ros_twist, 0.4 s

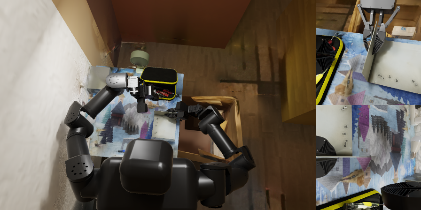R 389 -83 50, 6 77 -64, 100 -9 -1, 3. L 461 -16 129, 4 -47 -88, -7 88 -47, 0. Camera 39 -34 1357, 30 1 -96, 2 -100 0

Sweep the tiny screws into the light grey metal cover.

right_twist: {linear: {x: 0.001, y: 0.008, z: -0.019}, angular: {x: -0.01, y: 0.02, z: 0.00}}
right_gripper: {position: 0.000}
left_twist: {linear: {x: 0.000, y: 0.000, z: 0.000}, angular: {x: 0.00, y: 0.00, z: 0.00}}
left_gripper: {position: 0.000}
